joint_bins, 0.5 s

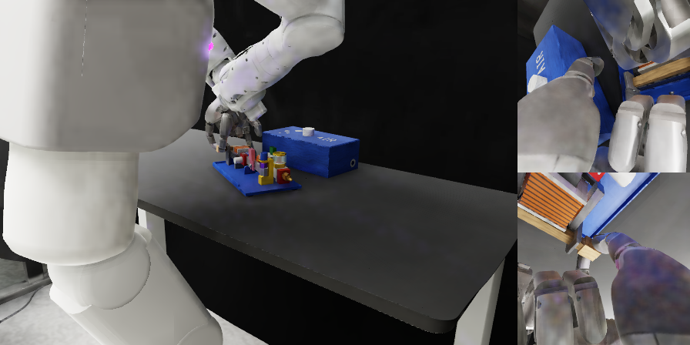R joints 79 -10 -20 75 -126 8 4, 384 122 56, 7 1 -100, -48 -88 -4, 13, tips -38 -89 191, -36 -108 192, -19 -80 97, 0 -82 92, 20 -87 81. L joints 96 -5 -77 45 52 34 -29, 471 73 70, -39 -84 -38, 3 40 -92, 44, tips -47 74 198, -45 127 199, -17 78 100, 1 80 93, 21 82 84. Camera -416 -699 347, 73 62 -30, 65 -76 0

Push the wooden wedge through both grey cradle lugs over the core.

128 128 128 126 128 127 130 0 128 128 128 128 128 128 128 128 128 128 128 128 128 128 128 128 128 128 128 128 128 128 123 128 128 128 128 128 128 128 128 128 128 128 128 128 128 128
